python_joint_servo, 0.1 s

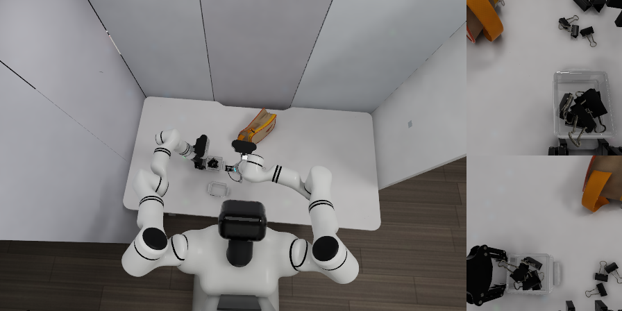R joints 62 112 -135 -75 -133 -68 259, 341 35 84, 20 24 -95, -5 -97 -25, 29. L joints -52 -105 90 23 123 71 -78, 393 174 17, 0 -33 -94, -100 8 -2, 39. Camera 15 12 1276, 32 2 -95, 4 -100 0
right.servo_j([1.090, 1.963, -2.352, -1.307, -2.327, -1.195, 4.512])
right.gripper.move(0.029)
left.servo_j([-0.904, -1.833, 1.569, 0.402, 2.141, 1.236, -1.363])
left.gripper.move(0.039)

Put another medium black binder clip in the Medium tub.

right.servo_j([1.110, 1.980, -2.320, -1.309, -2.321, -1.307, 4.650])
right.gripper.move(0.028)
left.gripper.move(0.000)
